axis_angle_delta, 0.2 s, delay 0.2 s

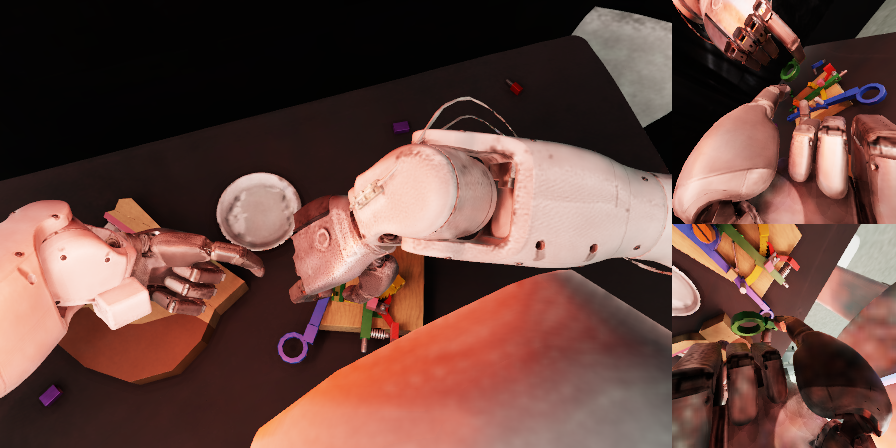R 328 3 184, -8 -6 -100, -54 -84 9, 11, tips -47 -83 193, -46 -102 194, -28 -77 96, -8 -81 89, 9 -88 81. L 395 82 181, -56 -82 -5, 7 2 -100, 22, tips -52 77 194, -50 109 194, -29 79 95, -10 81 92, 9 87 82. Camera 186 62 801, 34 -14 -93, -37 -93 0

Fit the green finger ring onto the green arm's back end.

right position: 0.1 0.1 0.0; rotation: -0.30 -0.29 0.91 0.1; gripper: 0.0; thumb: 0.0 0.0 0.0; middle: 0.0 0.0 0.0
left position: 0.0 -4.9 0.1; rotation: -0.66 0.70 0.25 9.1; gripper: 2.4; thumb: 0.0 0.0 0.0; middle: 0.0 0.0 0.0
